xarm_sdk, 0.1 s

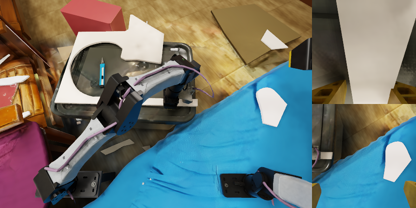R 278 -351 814, 47 2 -88, 2 -100 -2, 94. L 342 -42 462, 0 14 -99, -100 0 0, 42. Camera 56 13 1059, 41 0 -91, 1 -100 0
right.set_servo_cartesian([277.8, -350.7, 813.7, -178.8, -28.3, 0.5])
right.set_gripper_position(850)
left.set_servo_cartesian([342.2, -42.4, 462.1, 179.9, 8.0, -89.8])
left.set_gripper_position(379)

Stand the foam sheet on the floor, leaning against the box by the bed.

right.set_servo_cartesian([277.7, -350.7, 813.7, -178.8, -28.3, 0.5])
left.set_servo_cartesian([334.0, -35.1, 499.5, 179.5, 7.8, -89.7])
left.set_gripper_position(0)
